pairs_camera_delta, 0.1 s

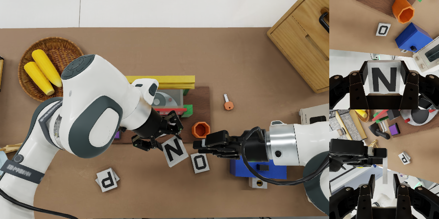R 94 101 558, -86 12 50, 49 49 72, 34. L 16 95 611, 49 50 72, 82 -54 -19, 60. Camera 870, -1 -13 -99

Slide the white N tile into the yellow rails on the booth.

R: position x=-2 y=-1 z=+2 rotation rx=-0.1 ry=-0.1 rz=-0.1 grip=+1 | L: position x=-1 y=+1 z=+0 rotation rx=+0.1 ry=+0.1 rz=+0.1 grip=-40
